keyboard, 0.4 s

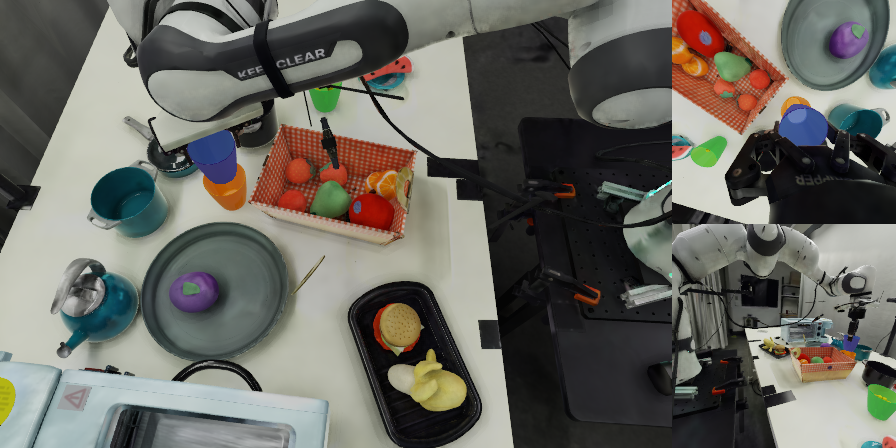R -203 578 435, 0 100 0, -90 0 -44, 78. Camera 739, 0 89 46, 100 0 0

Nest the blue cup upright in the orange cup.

> f34 x40
